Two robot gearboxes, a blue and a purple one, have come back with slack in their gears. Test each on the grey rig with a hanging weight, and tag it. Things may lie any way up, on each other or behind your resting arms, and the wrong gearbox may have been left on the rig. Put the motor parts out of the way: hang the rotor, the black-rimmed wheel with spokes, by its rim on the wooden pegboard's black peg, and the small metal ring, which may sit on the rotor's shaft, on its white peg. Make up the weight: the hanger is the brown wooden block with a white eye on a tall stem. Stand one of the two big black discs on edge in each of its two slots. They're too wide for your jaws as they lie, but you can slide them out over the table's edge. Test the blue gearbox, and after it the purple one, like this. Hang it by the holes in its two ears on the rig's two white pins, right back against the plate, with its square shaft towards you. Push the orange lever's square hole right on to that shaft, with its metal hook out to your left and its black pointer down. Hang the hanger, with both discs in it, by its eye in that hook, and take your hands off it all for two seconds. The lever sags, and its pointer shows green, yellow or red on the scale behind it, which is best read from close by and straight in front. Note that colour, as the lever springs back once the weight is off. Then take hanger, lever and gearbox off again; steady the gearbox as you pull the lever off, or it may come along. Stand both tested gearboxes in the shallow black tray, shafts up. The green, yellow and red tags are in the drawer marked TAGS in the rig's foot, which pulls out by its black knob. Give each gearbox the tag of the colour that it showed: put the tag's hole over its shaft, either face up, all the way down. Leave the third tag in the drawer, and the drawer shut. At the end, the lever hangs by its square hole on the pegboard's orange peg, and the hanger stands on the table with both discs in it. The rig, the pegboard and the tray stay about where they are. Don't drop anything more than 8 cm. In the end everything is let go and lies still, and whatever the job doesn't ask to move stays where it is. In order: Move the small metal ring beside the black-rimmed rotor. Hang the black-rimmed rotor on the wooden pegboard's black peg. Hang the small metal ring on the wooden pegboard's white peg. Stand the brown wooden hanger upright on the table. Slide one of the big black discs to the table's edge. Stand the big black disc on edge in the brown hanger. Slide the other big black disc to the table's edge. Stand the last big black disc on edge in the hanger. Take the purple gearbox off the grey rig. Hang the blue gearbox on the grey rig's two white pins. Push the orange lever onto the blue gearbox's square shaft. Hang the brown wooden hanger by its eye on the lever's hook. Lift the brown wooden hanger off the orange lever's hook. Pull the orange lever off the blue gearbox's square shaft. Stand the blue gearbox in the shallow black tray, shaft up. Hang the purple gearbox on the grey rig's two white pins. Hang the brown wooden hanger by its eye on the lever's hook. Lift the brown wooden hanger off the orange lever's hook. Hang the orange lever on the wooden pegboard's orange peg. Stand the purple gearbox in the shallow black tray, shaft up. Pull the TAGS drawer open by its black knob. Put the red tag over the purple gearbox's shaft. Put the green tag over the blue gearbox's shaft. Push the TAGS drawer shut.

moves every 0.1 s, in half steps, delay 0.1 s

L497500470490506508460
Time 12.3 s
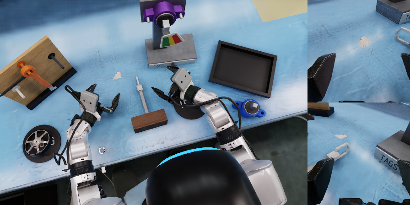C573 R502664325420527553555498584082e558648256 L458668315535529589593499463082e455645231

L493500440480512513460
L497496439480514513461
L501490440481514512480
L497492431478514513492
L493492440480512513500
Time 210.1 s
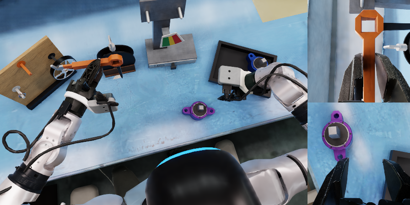C573 R548656309451587505512501599043e589605264 L464614314539507592504599491014e429606230

R472498472502492500500
R472498472501492502500
R476498479501494502500
R484500483502496500500
R487498486
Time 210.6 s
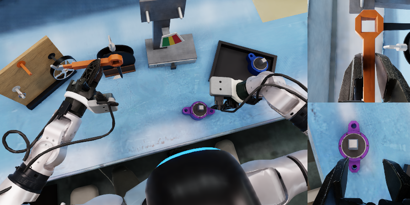C573 R542656302450587501505501600043e589604263 L464614314539507592504599491014e429606230

R488498489502498500500
R490498489500498502500
R490500491500496502500
R490500491
R493500494
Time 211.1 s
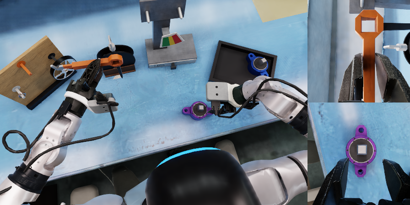C573 R539656299450587500501501600043e590604263 L464614314539507592504599491014e429606230

hold
hold
hold
hold
hold
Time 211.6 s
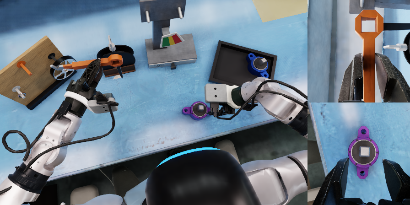C573 R539657298450587499501501600043e590604263 L464614314539507592504599491014e429606230

hold
hold
hold
R491518502
R483536502498502500500
R484546500
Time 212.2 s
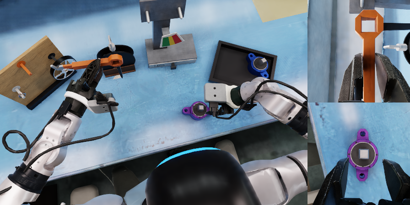C573 R537658299448586500502502600043e589605263 L464614314539507592504599491014e429606230

R492546498
R494538499
R494528500
R496520501
R498514501
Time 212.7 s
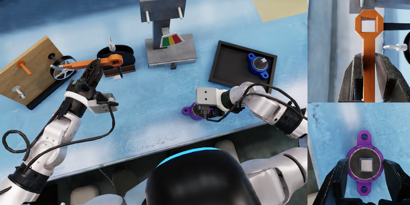C573 R534666298449586499503503600043e588613265 L464614314539507592504599491014e429606230

R500508502
hold
R498500500502498500460
R498500500502498500460
R499502498500498500469
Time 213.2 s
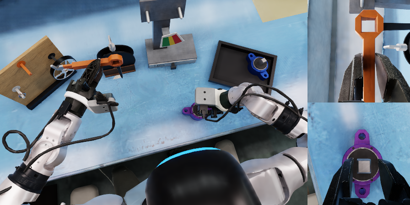C573 R534667299449586500503502600023e587614266 L464614314539507592504599491014e429606230

R500502498500500498485
R502502500500500498485
R500502500500500498485
R500472500502498500490
R500440502
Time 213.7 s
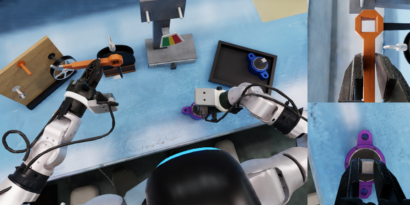C573 R534667299450586499502502600016e587613266 L464614314539507592504599491014e429606230

R483432518515490504490
R462436536529480509490
R459458545537476509490
R462472550541476509490
R460476552541480509490
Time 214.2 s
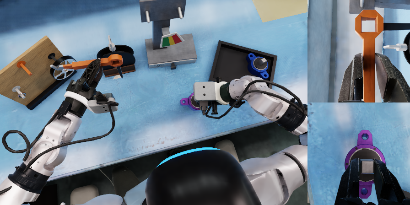C573 R530657304448585507494488599016e587611268 L464614314539507592504599491014e429606230

R458470557546482508490
R456460559548490506490
R456454559548496506490
R459448555548500506490
R464446553550500507490
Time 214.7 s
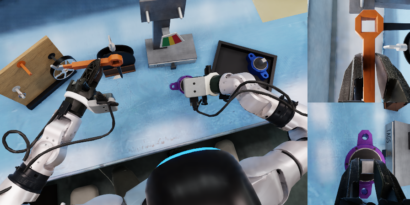C573 R522652315443578527487459590016e584615271 L464614314539507592504599491014e429606230

R470442546549502509490
R473438541551500509490
R481432534551500511490
R486428531552500513490
R490424522552498515490
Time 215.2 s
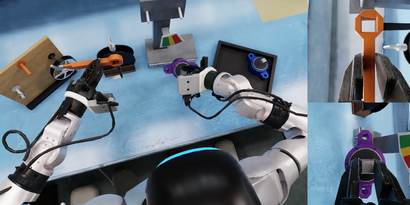C573 R518644323442563551491433574016e583616272 L464614314539507592504599491014e429606230

R495416521554496516490
R496414515556496514490
R495412511556496516490
R487408509556496514490
R482404508557496513490
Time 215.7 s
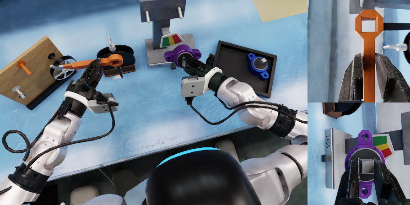C573 R518634326438540567498413549016e585616269 L464614314539507592504599491014e429606230

R457396506556498506490
R438394501554502499490
R445418504540502498490
R473456510523504498490
R490480516511504497490
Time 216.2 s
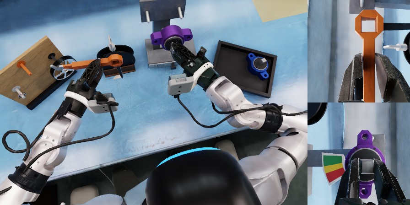C573 R509617327436516575499402520016e579618276 L464614314539507592504599491014e429606230

R490472516513504499490e481510516
R484464512516500502490e482510514
R486464513515500504490
R488460513518502503490
R485462509516500502490
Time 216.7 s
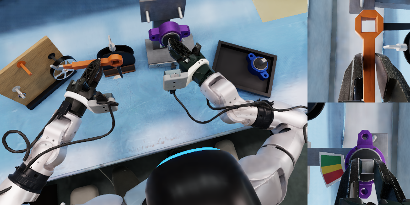C573 R507618330439516577496402518016e576620278 L464614314539507592504599491014e429606230

R491466504514500503490
R497468503512500503490
R498468501511498505490
R496468501511498505490
R496466499511498505490
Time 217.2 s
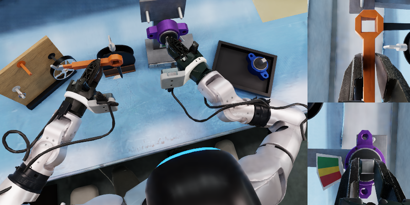C573 R506617331439516577495402517016e575620280 L464614314539507592504599491014e429606230

R498468500511500505490
R498472500511500505490
R500480500507500504490
R498488500
R498494500
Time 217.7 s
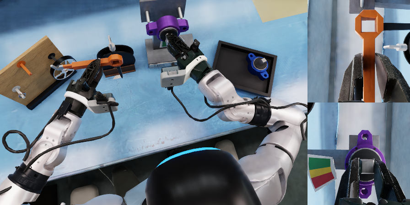C573 R505614331439512578497401513016e575620280 L464614314539507592504599491014e429606230

hold
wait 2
R499504504500500498490
R498504510
R498504508
R499504504
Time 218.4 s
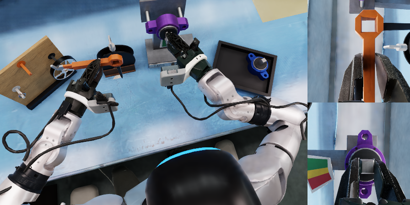C573 R505613332438511578497401512016e574620280 L464614314539507592504599491014e429606230

hold
hold
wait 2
R499502504
R498502508
R498502510
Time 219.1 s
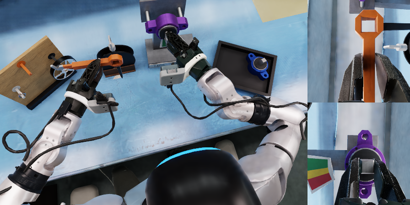C573 R505613332438511578497401512016e574620280 L464614314539507592504599491014e429606230

R498502508
R498502508
R498500508
R498500516
R496502524
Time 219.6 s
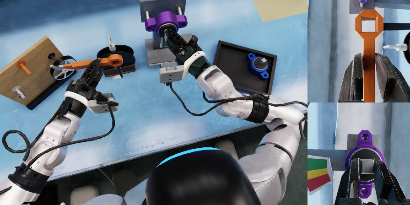C573 R505614334438511578497401511016e573620281 L464614314539507592504599491014e429606230

R497502528
R497502526
R498502522
R500500515
R499500512
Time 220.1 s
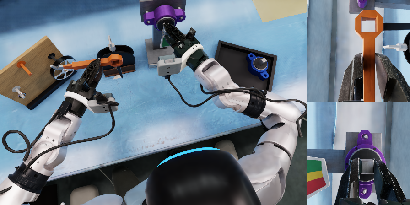C573 R504614339438511578497401511016e572620282 L464614314539507592504599491014e429606230

R498500514
R500502516
R500502515
R499500510
R500500506
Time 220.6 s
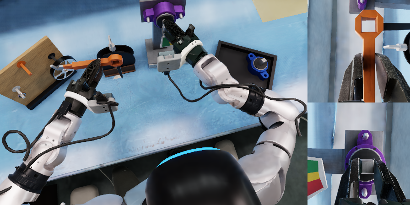C573 R503615342438511578497401511016e571620283 L464614314539507592504599491014e429606230

hold
hold
R501500502498500500519
R501500502498500500519
R501502502496500499514
R502512500494500499500
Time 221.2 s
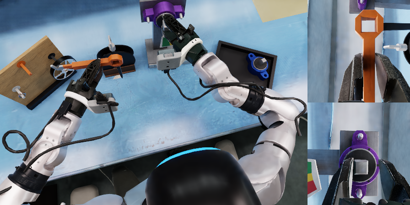C573 R503613342438508578498400509032e571619283 L464614314539507592504599491014e429606230

R502512500
R502508500
R502508500
R516506479 L528500511
R527502458 L556498523
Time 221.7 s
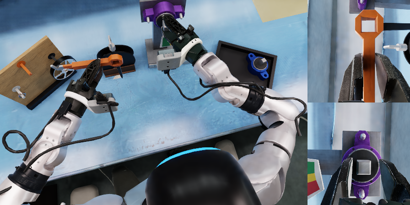C573 R504614342438510578497401511033e572619282 L465614314538507592504599491014e430607231

R529492445 L568500526499498504490
R535486443503496503500 L563508527497496505490
R549486445503494505500 L561510528497494505490
R556486444503494505500 L565508529497496503490
R527480459504492507500 L539508516
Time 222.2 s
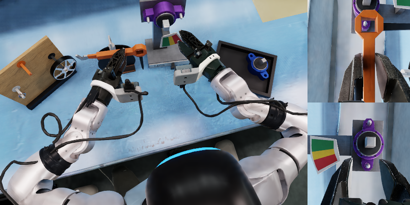C573 R515616332439513578496401513033e582616273 L480613321539507592505599491014e433616245

R528478462506492508500 L539506516
R543486460504492507500 L550502521
R558492451503492505500 L569494528
R528472464508490510500e521470443 L538502522501494504490
R529466475513490512500e513508443 L520504526501494504490
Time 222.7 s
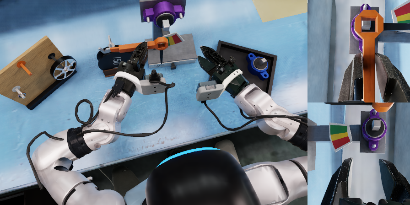C573 R527618323437514577496401515033e591606257 L493613325539508592505599489014e441619258

R548484481512494509500 L514502535501496504490
R571514479506494501500 L522496543
R545502485508494500500 L517496529
R541516494506494501500 L509498513
R549534502503494505500 L505496503
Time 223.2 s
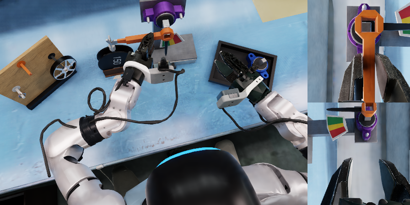C573 R538617319434506575501400509033e593609244 L495615332536510593503599488014e446619264

R562552508499496504500 L508492500
R547546502495496503500 L506492500
R536540503497498503500 L509492498
R532536504497498505500 L507494498
R532536504 L504494499
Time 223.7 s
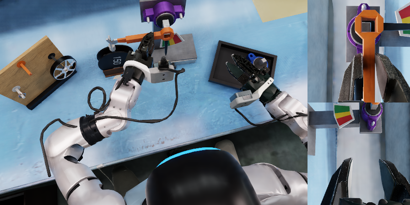C573 R547623321432503573502400506033e593611244 L496614332536510593503599489014e446619264

R529536501495498503500 L502496499
R522528502 L502496499
R518524501
R516522500
R515520500
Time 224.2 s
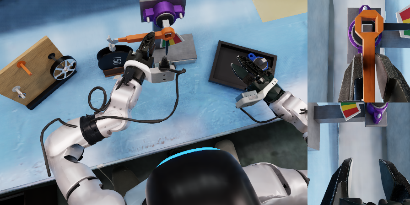C573 R553628322431502572503400506033e592612247 L496614332537509593503599489014e446618264

R515520500497500503500
R513518499
R511516499
R505512497
R503508497
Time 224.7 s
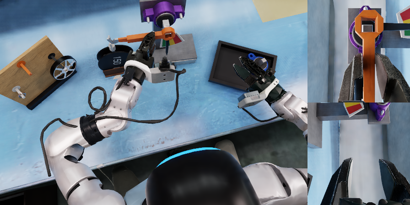C573 R555630323431502572503400506033e592614248 L496614332537509593503599489014e446618264

R503506497
R503504497
R503506497
R500504498
hold
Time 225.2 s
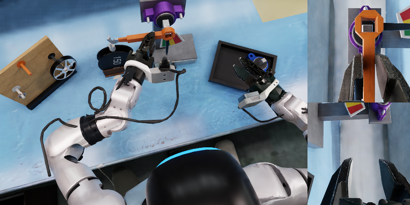C573 R555631323431502572504400506033e592614248 L496614332537509593503599489014e446618264

hold
hold
L497500505502500500490
L496502509501498502490
L496502509
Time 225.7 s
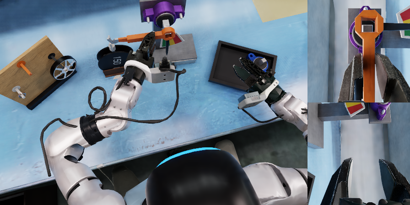C573 R555631323431502572504400507033e592614248 L496614332537509593503599490014e446618264

L494502507
L495502503
L495500503
L495500503
L495500503
L495500503
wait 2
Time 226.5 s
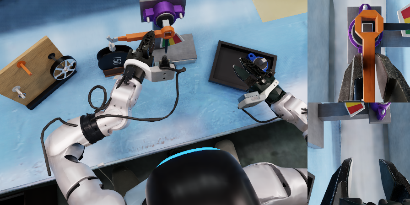C573 R555631323431502572504400507033e592614248 L496614333536509593502599490014e447618265

hold
L499500504
L499500506
L499500506
L502500507
L502500507
L500502508
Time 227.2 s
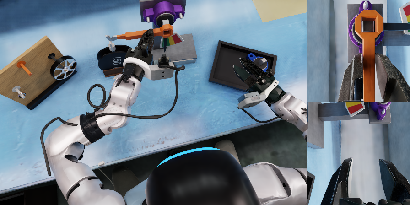C573 R555631323431502572504400507033e592614248 L495614334535508593501600491014e447618265

L501502513
L500502516
L500502516
L500502516
L500504516
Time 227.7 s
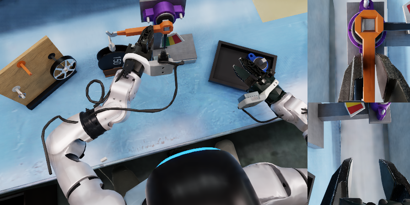C573 R555631323431502572504400507033e592614248 L495614337536508593501600491014e447618266

L500504516
L499502512
L500502506
hold
hold
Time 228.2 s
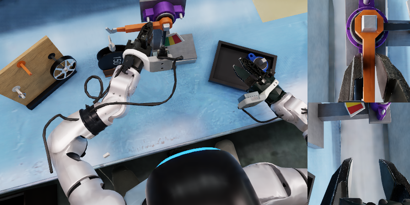C573 R555631323431502572504400507033e592614248 L495614340536508593500600491014e448617266

hold
L502500500499502498520
L500500500500502498520
L502500500500502500515
hold
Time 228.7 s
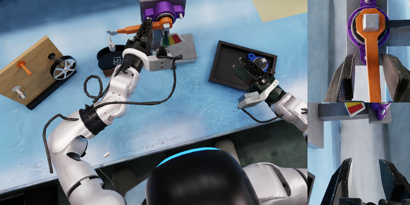C573 R555631323431502572504400507033e592614248 L495614340536508593502600491031e448617266

L498504500
hold
hold
R471502501500498498508 L497500470497500497500
R441504503502498499508 L492498444496502493500
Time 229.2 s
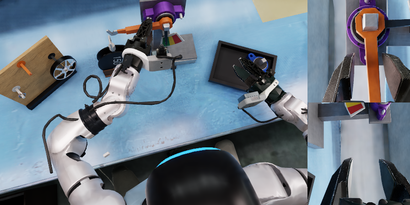C573 R554631323431502572504400507035e592614248 L495615340536509593501599490032e448618266

R437504502502498499505 L493496440498502493500
R433506503503498495500 L497496456494504484510
R425508503504496493500 L499502471488506476510
R433506503505496495500 L497506481486504476505
R432510501503496495500 L498508483486504476500
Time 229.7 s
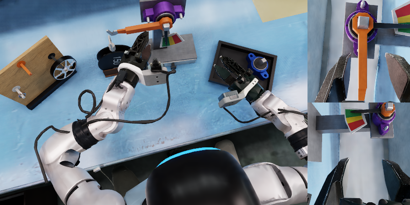C573 R540632324429501571504400505041e590619250 L493616330539511591512598483042e444620260

R425512501504496493500 L501510482485508471500
R432508499504496493500 L502508484486506476500
R432510499504498493500 L502504484486508474500
R425510501504498493500 L500508484485508471500
R432504501506496493500 L502510484484508475500
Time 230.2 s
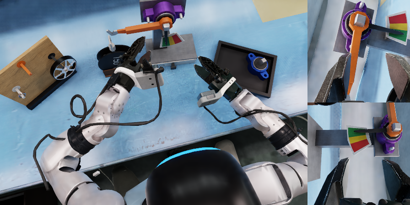C573 R526633325429501570501400503041e586627254 L492618327544514589529591471042e443624257

R460504496503496495500 L502508484482508473500
R483504496 L501512480479508468500
R491498496 L498518475477508461500
R493494496 L496516474477506459500
R493494496 L489514470477504461500
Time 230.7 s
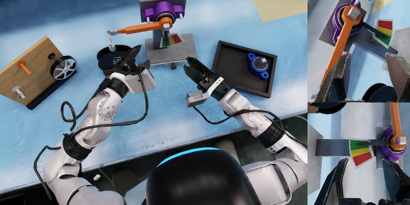C573 R520635325428502569499400503041e583631256 L490622324551516585548576457042e442628251

R493494496 L483514469475502461500
R494494499 L470514463475496462500
R496496499 L460516463474490464500
L446518459476482471500
L438518459477478478500
